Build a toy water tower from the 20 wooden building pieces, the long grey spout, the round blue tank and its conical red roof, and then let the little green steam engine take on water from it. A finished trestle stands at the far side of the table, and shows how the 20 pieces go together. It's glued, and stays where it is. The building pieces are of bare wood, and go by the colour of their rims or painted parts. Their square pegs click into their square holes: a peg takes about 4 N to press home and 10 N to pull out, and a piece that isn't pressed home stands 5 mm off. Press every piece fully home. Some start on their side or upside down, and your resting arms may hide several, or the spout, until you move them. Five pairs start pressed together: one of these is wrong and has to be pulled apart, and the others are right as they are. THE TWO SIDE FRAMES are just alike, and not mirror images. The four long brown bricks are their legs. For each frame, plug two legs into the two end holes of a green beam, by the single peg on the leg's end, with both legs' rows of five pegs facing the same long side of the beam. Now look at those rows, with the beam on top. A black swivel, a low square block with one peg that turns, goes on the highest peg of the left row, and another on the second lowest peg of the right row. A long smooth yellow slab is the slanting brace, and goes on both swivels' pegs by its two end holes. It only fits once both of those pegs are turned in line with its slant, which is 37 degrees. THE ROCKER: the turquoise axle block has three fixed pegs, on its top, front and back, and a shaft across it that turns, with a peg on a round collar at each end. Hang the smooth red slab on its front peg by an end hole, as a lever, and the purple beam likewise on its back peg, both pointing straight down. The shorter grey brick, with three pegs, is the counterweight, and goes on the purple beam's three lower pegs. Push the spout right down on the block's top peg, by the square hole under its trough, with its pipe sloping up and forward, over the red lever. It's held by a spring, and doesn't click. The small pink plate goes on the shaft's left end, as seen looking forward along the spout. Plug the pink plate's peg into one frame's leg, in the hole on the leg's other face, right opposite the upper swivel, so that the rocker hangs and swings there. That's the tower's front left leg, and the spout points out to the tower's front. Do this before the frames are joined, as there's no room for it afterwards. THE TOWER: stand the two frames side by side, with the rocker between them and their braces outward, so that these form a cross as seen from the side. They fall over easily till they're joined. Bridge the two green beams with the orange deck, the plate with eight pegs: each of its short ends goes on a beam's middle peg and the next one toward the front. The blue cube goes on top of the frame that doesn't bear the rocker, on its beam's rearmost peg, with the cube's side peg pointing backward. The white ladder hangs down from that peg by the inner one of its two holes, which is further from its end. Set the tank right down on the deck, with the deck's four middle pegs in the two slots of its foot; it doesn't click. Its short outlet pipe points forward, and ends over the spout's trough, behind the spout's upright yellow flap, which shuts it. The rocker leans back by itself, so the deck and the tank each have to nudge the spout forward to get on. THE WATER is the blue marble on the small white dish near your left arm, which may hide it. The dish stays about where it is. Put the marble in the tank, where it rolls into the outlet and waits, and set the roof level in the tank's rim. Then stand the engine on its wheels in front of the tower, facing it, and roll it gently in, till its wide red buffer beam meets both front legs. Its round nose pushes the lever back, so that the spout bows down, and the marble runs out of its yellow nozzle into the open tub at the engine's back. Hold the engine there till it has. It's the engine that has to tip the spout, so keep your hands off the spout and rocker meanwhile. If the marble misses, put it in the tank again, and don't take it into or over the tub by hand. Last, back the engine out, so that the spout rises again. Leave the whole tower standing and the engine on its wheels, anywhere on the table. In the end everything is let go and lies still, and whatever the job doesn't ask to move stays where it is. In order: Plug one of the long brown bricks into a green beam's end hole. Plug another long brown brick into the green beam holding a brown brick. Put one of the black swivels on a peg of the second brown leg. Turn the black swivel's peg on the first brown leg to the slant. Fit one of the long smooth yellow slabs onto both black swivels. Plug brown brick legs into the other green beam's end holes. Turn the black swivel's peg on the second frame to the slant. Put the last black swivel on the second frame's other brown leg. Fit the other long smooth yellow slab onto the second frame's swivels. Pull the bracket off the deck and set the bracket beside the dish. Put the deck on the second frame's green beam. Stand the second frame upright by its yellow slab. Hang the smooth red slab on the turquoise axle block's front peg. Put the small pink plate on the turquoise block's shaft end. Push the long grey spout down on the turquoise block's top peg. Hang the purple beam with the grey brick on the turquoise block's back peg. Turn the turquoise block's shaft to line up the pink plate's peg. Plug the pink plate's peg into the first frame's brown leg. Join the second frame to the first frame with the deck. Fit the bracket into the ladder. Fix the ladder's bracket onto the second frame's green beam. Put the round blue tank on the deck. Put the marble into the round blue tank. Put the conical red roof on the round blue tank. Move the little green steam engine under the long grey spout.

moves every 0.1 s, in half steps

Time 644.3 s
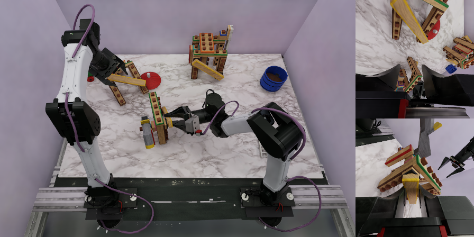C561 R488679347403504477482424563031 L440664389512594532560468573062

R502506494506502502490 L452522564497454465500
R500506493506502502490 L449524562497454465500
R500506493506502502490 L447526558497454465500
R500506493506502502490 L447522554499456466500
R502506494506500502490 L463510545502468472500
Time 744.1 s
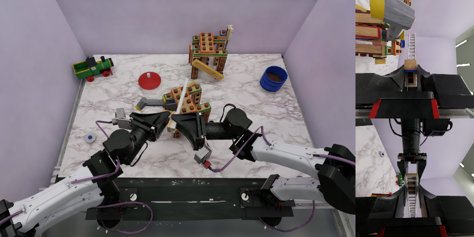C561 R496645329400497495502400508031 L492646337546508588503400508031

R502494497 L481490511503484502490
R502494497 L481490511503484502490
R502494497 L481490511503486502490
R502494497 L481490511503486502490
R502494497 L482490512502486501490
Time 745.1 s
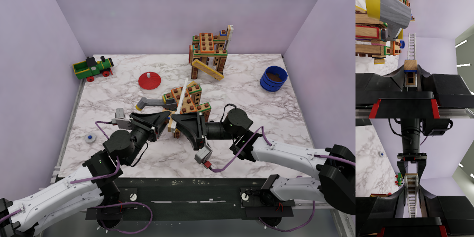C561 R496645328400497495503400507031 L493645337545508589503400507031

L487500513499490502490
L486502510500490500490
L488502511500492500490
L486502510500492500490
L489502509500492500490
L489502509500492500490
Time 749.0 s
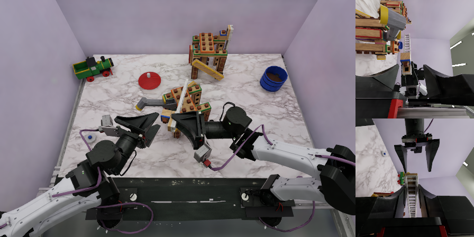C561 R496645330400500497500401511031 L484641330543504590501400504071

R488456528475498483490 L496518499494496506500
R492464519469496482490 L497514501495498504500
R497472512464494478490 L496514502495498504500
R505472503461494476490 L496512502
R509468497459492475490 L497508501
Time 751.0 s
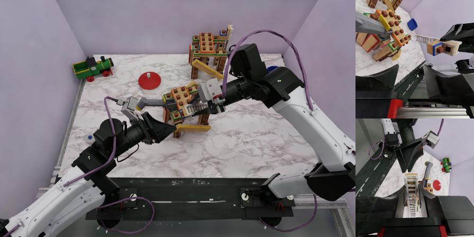C561 R510632331412543482465466587031 L495651328575518564552424461071

R496542499438500488490 L522456488554546519500
R496538499440502489490 L518452491555546518500
R496536499439502491490 L516450494558546514500
R497534498438502492490 L512452493560546514500
R497528498440502493490 L512452493560546511500
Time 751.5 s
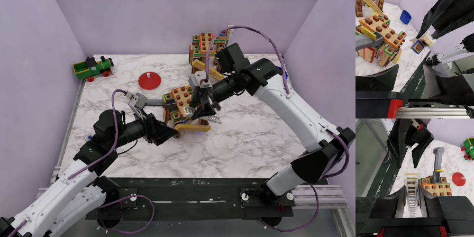C561 R510643335416547473469499595031 L496651328585518549550442436071

R496512492453500498490 L510454492550538507500
R496506488457500500490 L509452494552538505500
R497498486460500502490 L506454494553536504500
R496492488465500506490 L504456498547530502500
R495490489472500506490 L513460499542526499500
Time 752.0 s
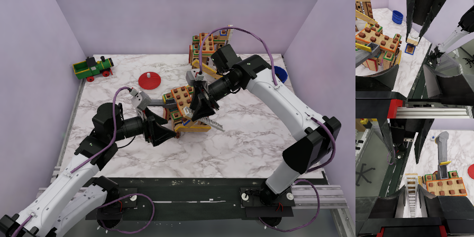C561 R511648336418547468474519595031 L497650327592515537540458418071

R493486486480498508490 L518462498535522497500
R491480484484496509490 L522464500531520497500
R491480484486496510490 L523466501531518497500
R491480484486494510490 L525466502529516496500
R492482487488496511490 L527464499529516496500
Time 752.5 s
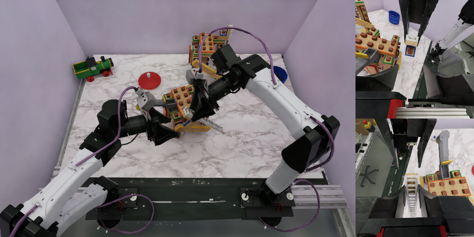C561 R511647335417545466474523594031 L499651329594515532535465413071

R494486491490496508490 L520462499528514494500
R496492492494498506490 L513460499523512494500
R498498496 L508460498522510493500
L508460498519508493500
L508462498519508493500
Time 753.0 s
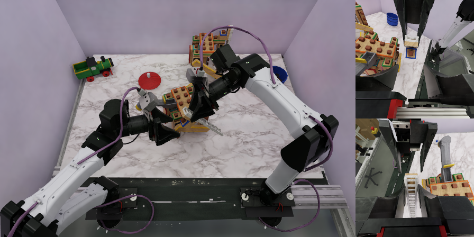C561 R510646334416540463472526592031 L501651328594514530533468411071

R501502503 L508464498516508494500
R501504503 L507468497516506494500
R501504503 L504480498509504497500
R501504503 L502494497
hold
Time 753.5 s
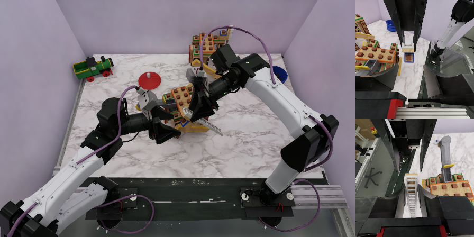C561 R510645334416540463472526592031 L502646328596510528529474408071

R501504503
hold
hold
hold
hold
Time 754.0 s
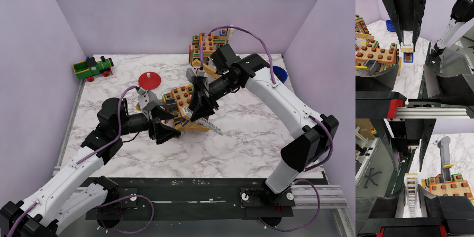C561 R510645334416540463472525593031 L502646328596510527529474408071

hold
hold
hold
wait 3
L506506506500500500500
L512508508
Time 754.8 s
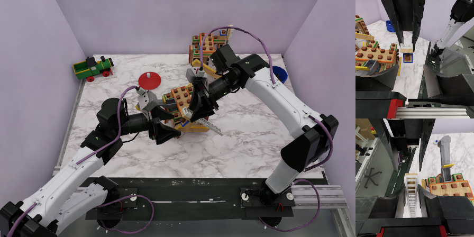C561 R510646334416540463472526592031 L502646328596509527529475408071

L517514514501500498500
L519514518
L520514520
L520516520502498497500
L522518517
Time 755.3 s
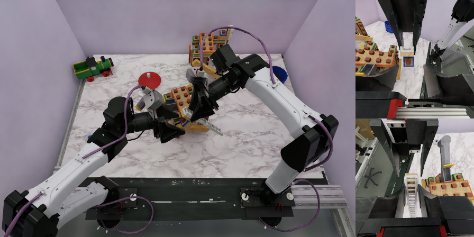C561 R510646334416541463472526593031 L506648330596509526527476407071

L522518514
L521518512
L519518511
L517518511
L517518511
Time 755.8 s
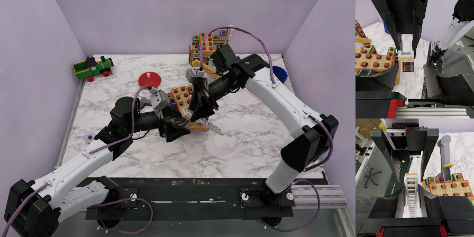C561 R510646334416541464472525593031 L510649331596508525526476406071

L512516511
L509514508
L504512508
L501510506
L501510506
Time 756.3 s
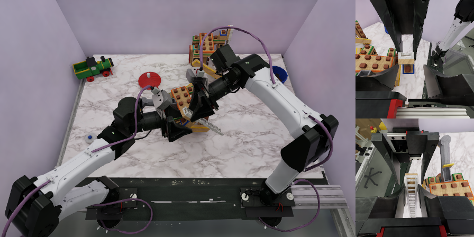C561 R510646334416541464472525593031 L511649332596508526527477407071

L499512504
L499512504
L501512503
L499514502
L499512502
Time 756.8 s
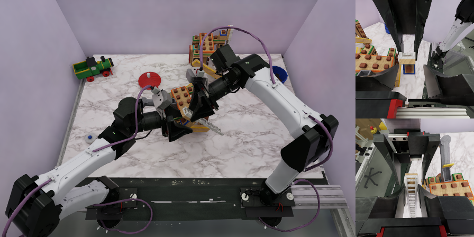C561 R510646334416541464472525593031 L511650332596508527528476407071

L498508499
hold
hold
L500500500500500500460
L500500500501500498460
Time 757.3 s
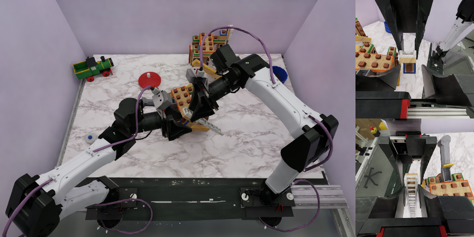C561 R510646334416541464472526593031 L511651332596508527528475407047

L500500500501500498460
L500500500500502500467
L499498497500502500470
L499498497500502500470
L501498496500504500470
hold
L501498496
L502498494
L503498495
L501498496
L501498496
L502498497
L502498497
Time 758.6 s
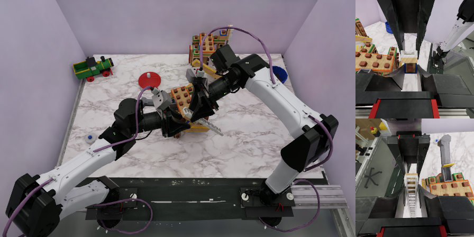C561 R510646334416541463472526592031 L511651333596508528529475407031

L502498497
L502498497
L502498497
hold
hold
R499498502502500501519
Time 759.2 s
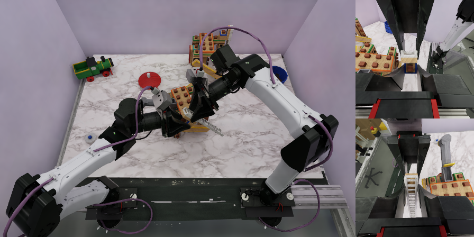C561 R510646334416541463472526592031 L511651332596508527528475407031

R499498502502500501519
R499498502502500501518
L498496511503494499490
L497494515503490499490
L497494512503492499490
L497496512503492499490
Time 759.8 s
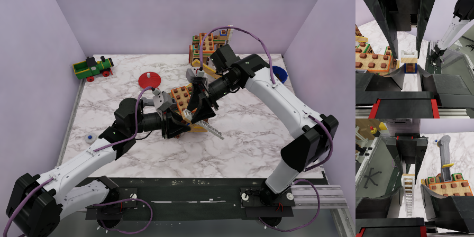C561 R510646334416541464472525593049 L512651331597508523524474407031

L497496512503492499490
L498496511503494499490
L498496506
L499496504
L500496500
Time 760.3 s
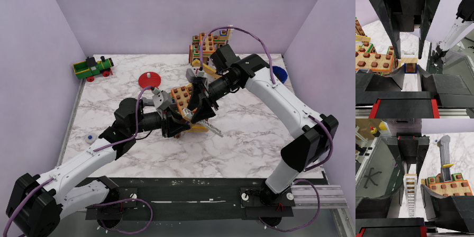C561 R510646334416541464472525593049 L511652332596508526528474407031

L500496500
L500496500
L500496500
L501496498
L501496498
L500496500
L500496500
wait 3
R503496502
R507492504 L499500497
R510490507
R512486508
R511486509 L498504499
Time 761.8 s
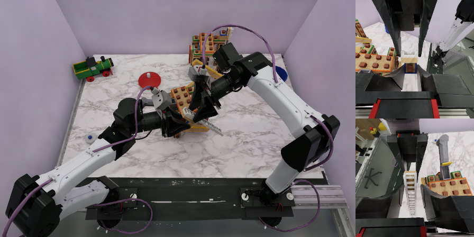C561 R512644335416541465474526593049 L511650332596507527528476407031

R509488508 L500506500
R508492510 L500506500
R508496510 L500506500
R505500511 L500506500
R505500511 L500506500
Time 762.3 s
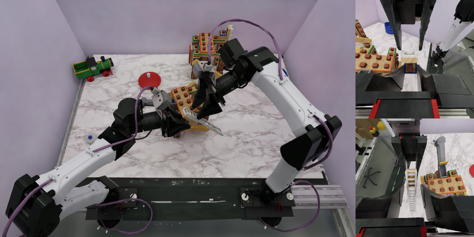C561 R515642336416542466474524594049 L511650332596507527528476407031

R506498509 L500506500
R506498509 L500506500
R506498509 L500506500
R504498508 L500506500
R503496509496496502500 L500506500
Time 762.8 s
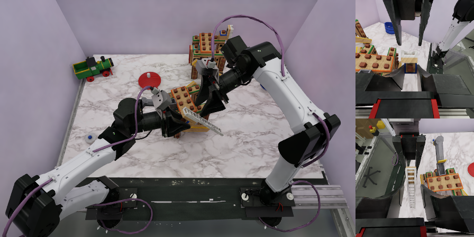C561 R517640338416542466474523594049 L511650332596507527528476407031

R504496508496496502500 L500506500
R521508509497508491500 L500506500
R535524509498518477500 L500506500
R548534510499530468500 L501506498
R558536510504538462500 L499506497
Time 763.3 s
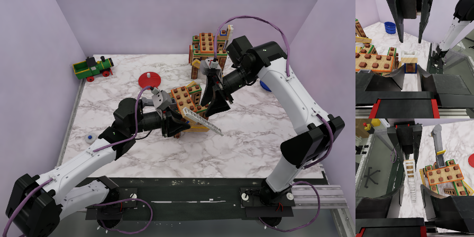C561 R523642338418550472483526595049 L511651332596507527528476407031

R557528516508540467500 L509488523498498506490
R549526523508540469500 L518474545499496512490
R541528529506536473500 L523462559499496516490
R541534532505538474500 L527450568502494518490
R547536534506544473500 L525452567500494522490
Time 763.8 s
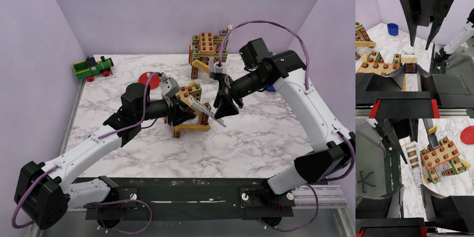C561 R532645339423564491508523597049 L516644341595512527530478407031

R537528527504536479500 L514474548498494518490
R539522531508540481500 L512484547496494521490
R543522533509542482500 L509490544494494523490
R551534536511550481500 L516478559495496526490
R555536537512554482500 L519470565498496525490
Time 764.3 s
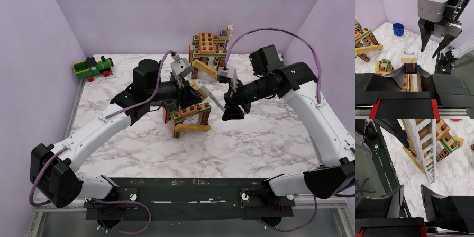C561 R541650340432572510533518593049 L521638353593522530534482408031

R554538541513558484500 L514478562497496529490
R555540544514560486500 L511486560496496531490
R554542548517560489500 L506500559496496536490
R553542550518560491500 L502512559493496539490
R553540550519562493500 L498534557493498543490
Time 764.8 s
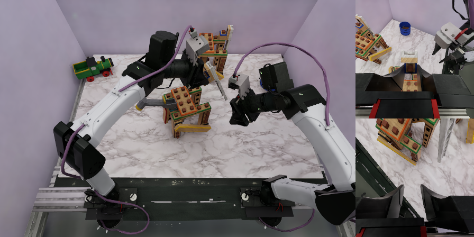C561 R552658341445577534562509578049 L527634367588535532537490408031

R553536550521562497500 L494550556492500545490
R554536548523562498500 L487566549491502547490
R554534548523562501500 L482574541491504547490
R554530548525562502500 L475578534492506545490
R553526547526560505500 L471574526493506543490
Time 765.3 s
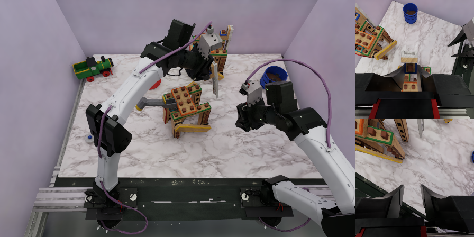C561 R562667342462574555584503554049 L530644379578556529537497407031

R538514544522546503500 L469552511492504533490
R532506543521540504500 L466546504493504529490
R526502541519534503500 L465538498493504524490
R524508535517530504500 L468534501496504521490
R525506531515528503500 L473532504495504518490
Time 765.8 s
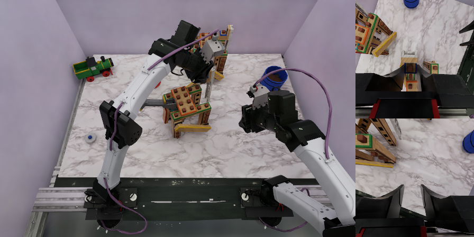C561 R567671344472569567593501538049 L528653381570567525533501406031

R521502530515524503500 L474530502494502516490
R514498529513518502500 L477524499495502511490
R510496528512514501500 L476520496494500508490
R507496526510510499500 L479518496497500505490
R507496526507510500500 L479518496
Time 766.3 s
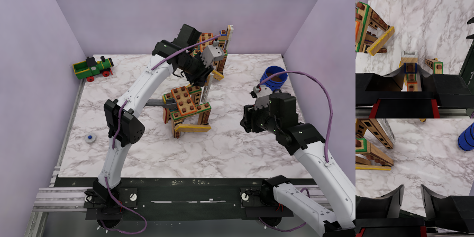C561 R568671345475567570595501532049 L527660382566572522531501405031

R506498523507508500500 L481508497
R506498523507508500500 L482486498
R504500519506506499500 L482486498
R503502514 L481488497
R502502508 L481486497
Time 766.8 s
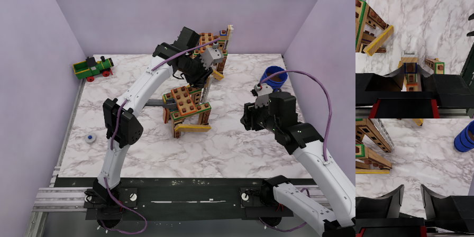C561 R569671347478565573596500529049 L527661382566571523531501405031

L482486498
L482488498
L483488496
L488488492
L494490491
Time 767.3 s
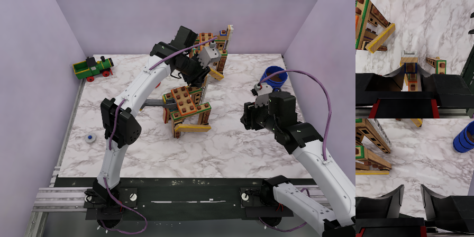C561 R569671348478564573596500529049 L524661383566572524532501405031

L501490491
L504494493
L505498496
L506498499
L506496499
L506498499
L506498499
L504496501
L503496502
L502496501
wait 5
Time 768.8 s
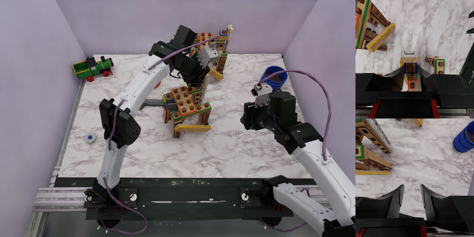C561 R569671348478564573596500529049 L524660382566572524532501405031

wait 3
L503500495498498499490
L507500490498496496490
L507500490
L506504492
L506508494
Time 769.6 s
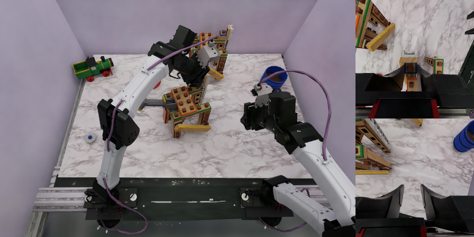C561 R569671348478565573596500529049 L524659381566571524534501406031

L507516497
L507520497
L507514497
L507510497
L507508497
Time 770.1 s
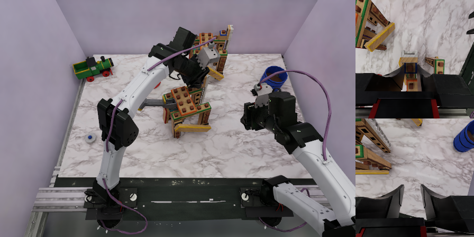C561 R569671348478565573596500529049 L524661381566571524534501406031

L506506494
L506506494
L505506496
L504502498
hold
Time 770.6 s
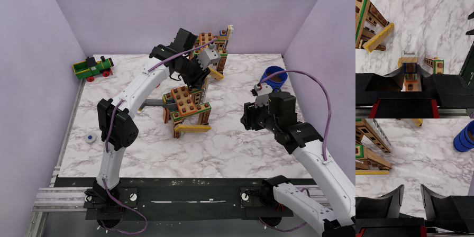C561 R569671348478565573596500529049 L525661381566571524534500406031

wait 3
L486518503497496508490
L477530506495494511490
L473534508494494513490
L471534512496492514490
L469534511496492514490
L468534512496492514490
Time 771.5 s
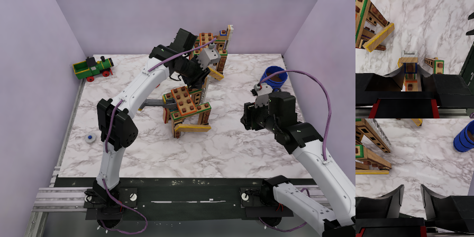C561 R569671348478565573596500529049 L525661381566571525534500406031

L467534514496492514490
L467534514497492515490
L466534516497492515490
L472534510496494514490
L479530503493496510490
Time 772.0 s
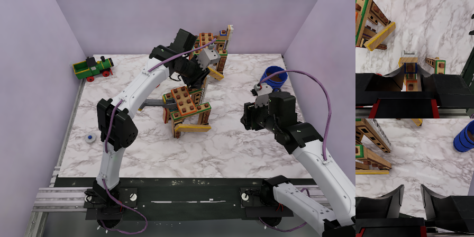C561 R569671348478565573596500529049 L524662382565571526535501406031

L482528498492498509490
L486528496492498509490
L489526491490500508490
L493526488489502505490
L494526487489502505490
L493526488489502505490
L492524490489500505490
L492524490489500505490
L492524490489500505490
L492524490489500505490
L492522490489500505490
L492522490489500505490
L492522490489500505490
L492522490489500505490
L493522488489502505490
L493520488489502505490
L496520488492502504490
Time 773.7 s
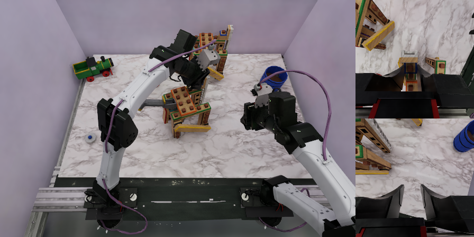C561 R569671348478565573596500529049 L524663381565572525535501406031

L497516491493502503490
L498516492493502503490
L496516492493502503490
L486542486487500508490
L474570481480500516490
L473574480480498516490
L468590469480498523490
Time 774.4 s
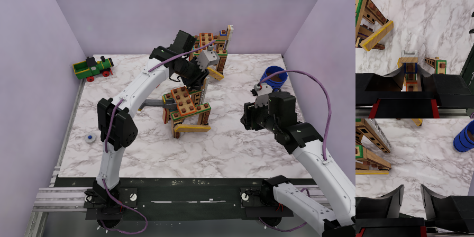C561 R569671348478565573596500529049 L524664381566571524534499406031

L463606458479498532490
L467596463477498535490
L465592470470496538490
L461596472465496534490
L460596473461494529490
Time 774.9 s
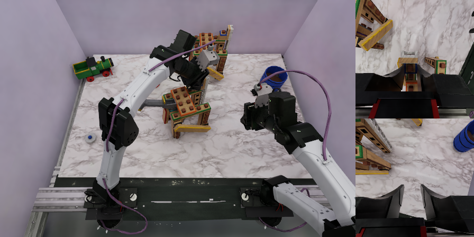C561 R569671348478565573596500529049 L524664381565572522534498406031

L458598472468494522490
L459600468470494516490
L461600465476496518490
L465598462483496522490
L467596463477496528490
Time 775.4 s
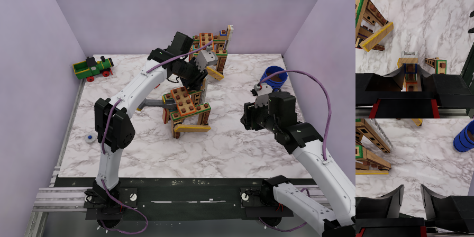C561 R569671348478565573596500529049 L524664381569569524534499406031

L467594466471496533490
L476564479478496526490
L486536488489498517490
L495508497500498507490
L504480505508500498490
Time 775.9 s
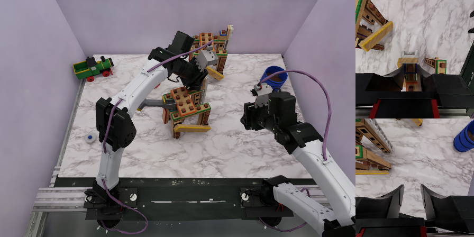C561 R569671348478565573596500529049 L524664381568570523534498406031

L505482503508500498490
L505482503508500498490
L502488504506500502490
L499494502505498503490
L499494502
L499494504506498502490
L499494504506498502490
L499494504506498502490
L499494504506498502490
L499494504506498502490
L499494504506498502490
L499496504506498502490
L499496504
